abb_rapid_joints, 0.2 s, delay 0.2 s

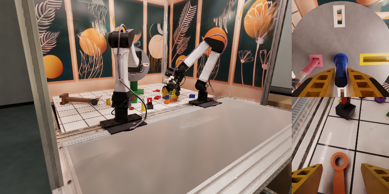R joints 32 71 24 -23 -45 -64, 123 -99 48, -15 72 -68, 98 21 1, 59. L joints -46 91 43 48 -28 -88, 374 33 246, 95 -30 0, -1 -4 100, 16. Camera -667 608 328, 80 -54 -26, -55 -83 0
T_ROB_R: MoveAbsJ [32.0,71.1,24.0,-23.2,-44.5,-63.6], vmax, fine, tool0;
T_ROB_R: g_MoveTo 59.4;
T_ROB_L: MoveAbsJ [-45.7,91.0,43.1,47.7,-27.9,-88.2], vmax, fine, tool0;
T_ROB_L: g_MoveTo 16.0;

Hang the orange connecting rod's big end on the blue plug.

T_ROB_R: MoveAbsJ [35.9,74.0,21.1,-15.1,-41.3,-58.5], vmax, fine, tool0;
T_ROB_R: g_MoveTo 60.6;
T_ROB_L: g_MoveTo 13.2;
